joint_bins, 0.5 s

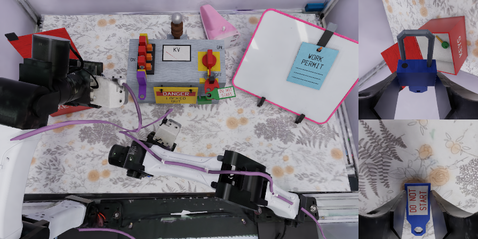R joints 72 132 105 -69 30 104, 181 88 31, 45 -23 -86, -49 -87 -3, 33. L joints -15 80 99 -75 0 84, 320 257 325, 55 -15 -82, -82 12 -57, 42. Camera 22 27 893, 31 -1 -95, -3 -100 0

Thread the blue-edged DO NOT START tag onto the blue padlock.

128 128 129 127 129 128 65 128 128 128 128 128 128 87
